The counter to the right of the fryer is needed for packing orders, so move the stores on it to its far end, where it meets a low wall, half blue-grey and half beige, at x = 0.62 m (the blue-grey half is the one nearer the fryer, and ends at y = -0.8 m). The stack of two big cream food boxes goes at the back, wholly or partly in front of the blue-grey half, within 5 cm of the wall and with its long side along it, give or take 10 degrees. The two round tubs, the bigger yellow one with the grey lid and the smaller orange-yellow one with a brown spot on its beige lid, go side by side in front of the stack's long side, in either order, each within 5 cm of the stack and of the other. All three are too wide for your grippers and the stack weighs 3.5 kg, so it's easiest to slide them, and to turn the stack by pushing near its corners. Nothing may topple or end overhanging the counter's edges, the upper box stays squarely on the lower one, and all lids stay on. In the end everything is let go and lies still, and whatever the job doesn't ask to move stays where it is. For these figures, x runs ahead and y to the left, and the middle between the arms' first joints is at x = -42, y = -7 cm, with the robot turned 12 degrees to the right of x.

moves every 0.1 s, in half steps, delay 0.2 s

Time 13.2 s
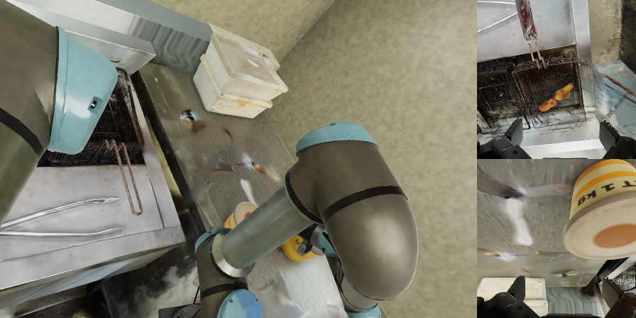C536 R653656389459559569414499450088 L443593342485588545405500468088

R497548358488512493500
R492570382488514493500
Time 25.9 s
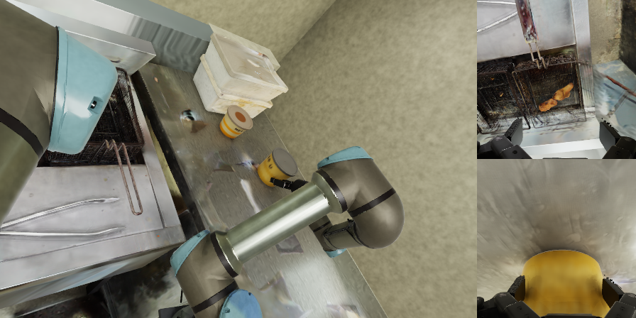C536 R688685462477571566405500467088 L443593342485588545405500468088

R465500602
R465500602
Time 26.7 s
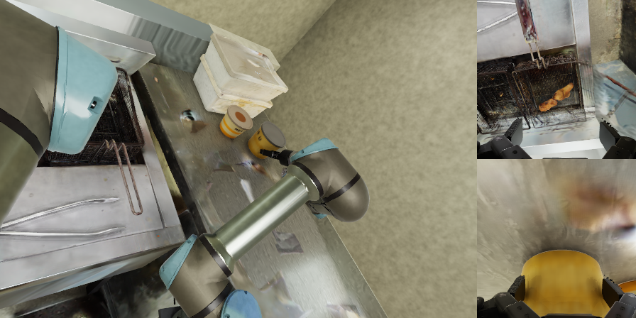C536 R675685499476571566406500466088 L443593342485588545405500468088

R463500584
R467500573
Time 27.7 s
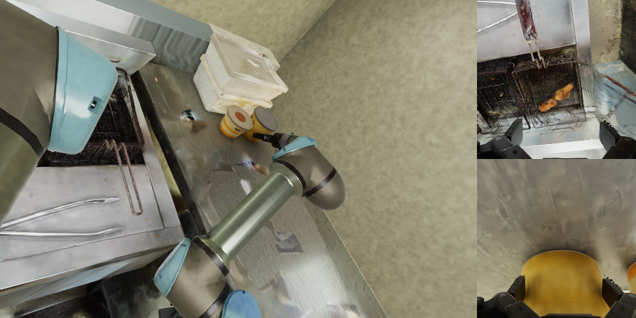C536 R667685519475571566406500465088 L443593342485588545405500468088

R532456420
R534434412
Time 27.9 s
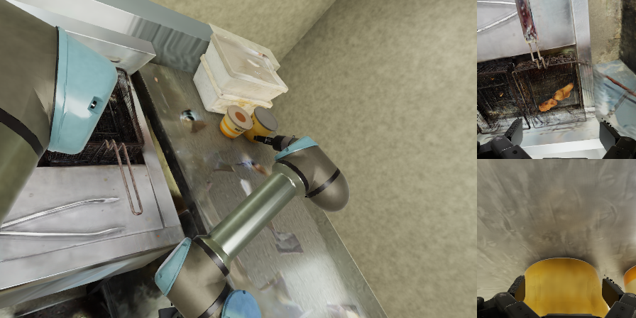C536 R669685514475571566406499465088 L443593342485588545405500468088

R534418414
R528414423
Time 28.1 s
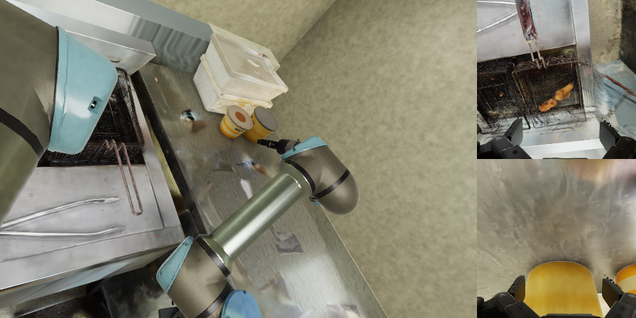C536 R672681506475571566406500465088 L443593342485588545405500468088

R525422432
R519440447
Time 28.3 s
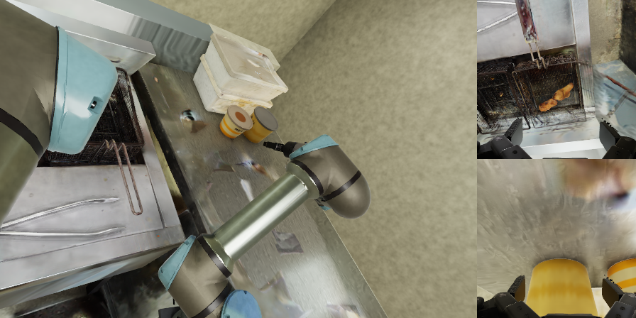C536 R675674499475571566406500465088 L443593342485588545405500468088

R516450457
R508472477
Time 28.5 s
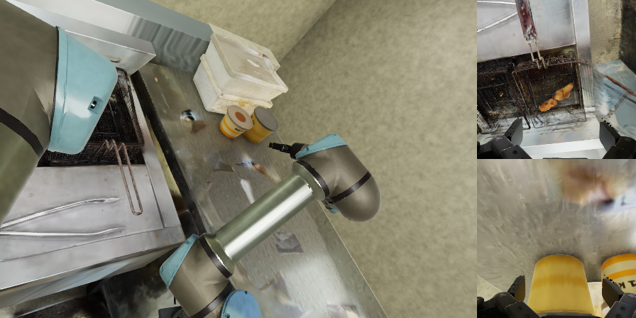C536 R677667493475571566406500465088 L443593342485588545405500468088

R503486491
hold
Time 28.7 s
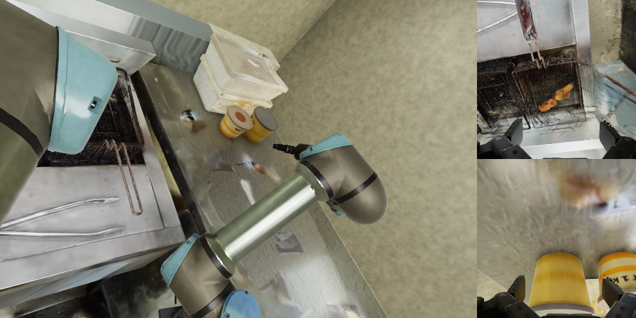C536 R678664490475571566406500465088 L443593342485588545405500468088

hold
hold
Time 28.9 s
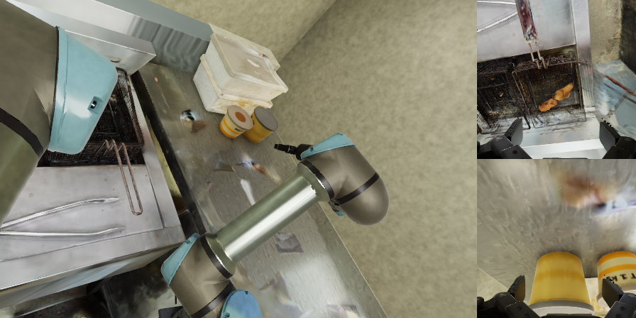C536 R678663489475571566406500465088 L443593342485588545405500468088

hold
hold
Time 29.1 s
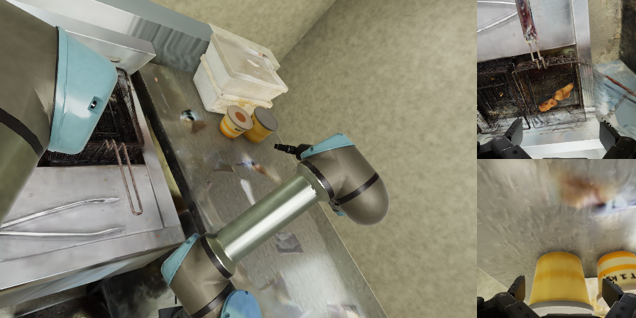C536 R678663489475571566406500465088 L443593342485588545405500468088

hold
hold
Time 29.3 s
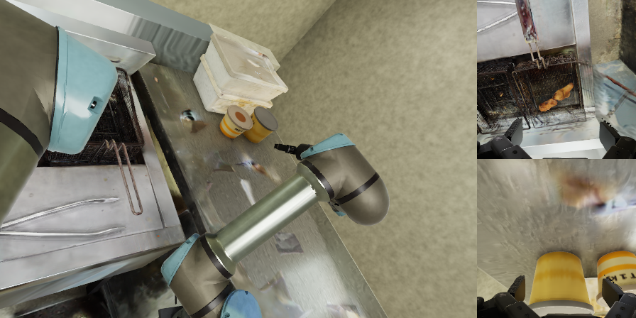C536 R678663489475571566406500465088 L443593342485588545405500468088

hold
hold
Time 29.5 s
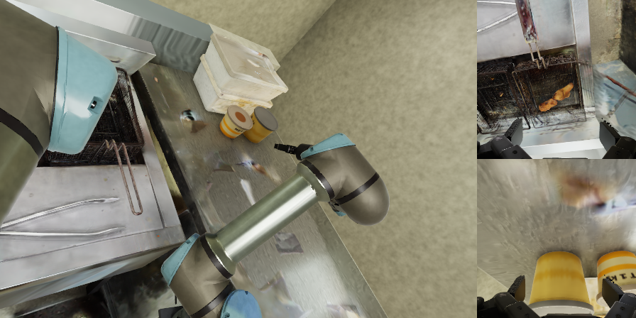C536 R678663489475571566406500465088 L443593342485588545405500468088

hold
hold
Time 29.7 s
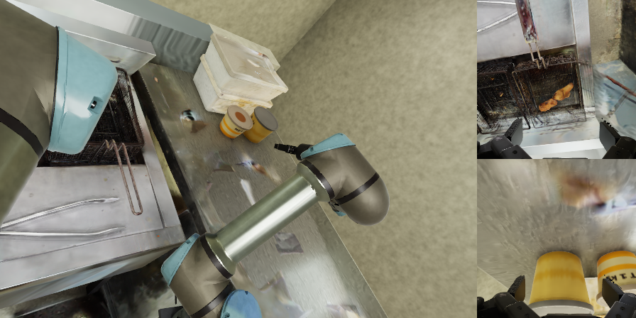C536 R678662489475571566406500465088 L443593342485588545405500468088

hold
hold
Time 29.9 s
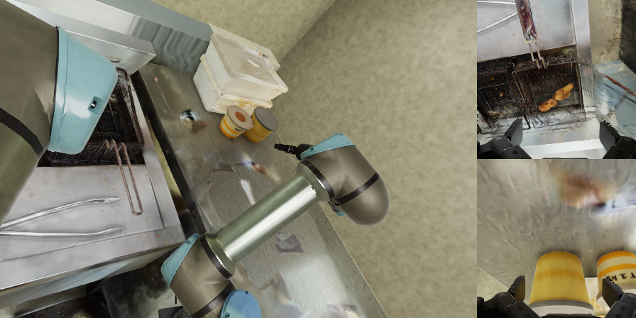C536 R678662489475571566406500465088 L443593342485588545405500468088

done
